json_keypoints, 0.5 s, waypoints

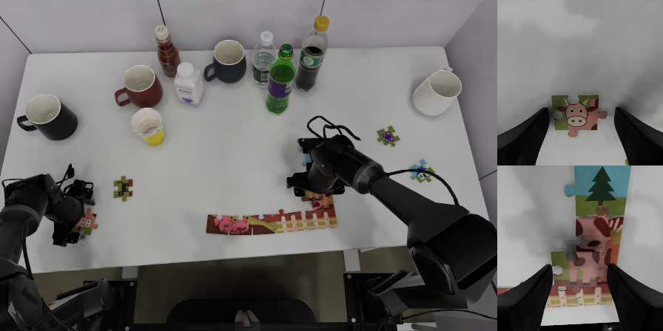R 236 -178 35, -2 -3 -100, 2 -100 2, 59. L 182 367 12, 0 0 -100, 98 -18 0, 74. Camera -3 -2 848, 35 -3 -94, -2 -100 2
{"right": {"points": [238.1, -175.3, 154.6, 234.6, -138.6, 33.7, 236.6, -218.0, 35.6]}, "left": {"points": [182.0, 366.6, 132.2, 227.7, 358.8, 12.1, 135.6, 375.2, 12.4]}}

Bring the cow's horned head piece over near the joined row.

{"right": {"points": [225.9, -160.1, 147.3, 224.5, -129.2, 26.4, 226.3, -197.7, 28.3]}, "left": {"points": [182.1, 367.0, 132.2, 228.0, 358.4, 12.0, 135.3, 375.5, 12.4]}}
